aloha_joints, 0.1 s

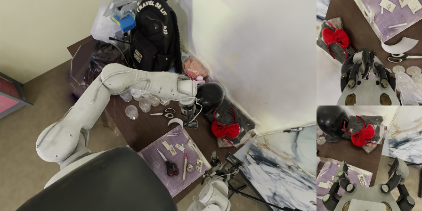R joints -89 -74 90 -127 -74 1 64, 457 -242 175, 81 12 -57, 16 -99 1, 120. L joints -6 -69 17 -66 87 -55 23, 485 33 148, -6 -43 -90, -68 68 -28, 3. Camera 206 0 997, 22 24 -95, 74 -67 0
[-0.113, -1.199, 0.292, -1.156, 1.518, -0.958, 0.405, 0.03, -1.548, -1.289, 1.576, -2.224, -1.295, 0.013, 1.124, 1.00]

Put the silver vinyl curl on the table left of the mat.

[-0.072, -1.134, 0.223, -1.238, 1.304, -0.987, 0.143, 0.12, -1.548, -1.289, 1.576, -2.224, -1.295, 0.013, 1.124, 1.00]
